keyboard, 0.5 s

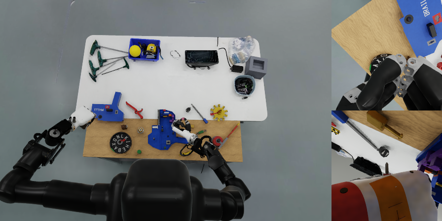R 108 1225 327, 21 52 83, -90 43 -4, 13, tips -40 132 182, -44 169 202, -46 125 145, -65 132 133, -87 137 128. L -385 1118 279, 18 98 -10, 53 -1 85, 0, tips 37 119 195, 39 156 206, 41 119 149, 61 124 139, 84 127 136. Camera 1306, 0 96 29, 100 0 0

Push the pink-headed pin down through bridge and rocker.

R> a28 r4 s1 k8 e3 j12 x13 L> x1
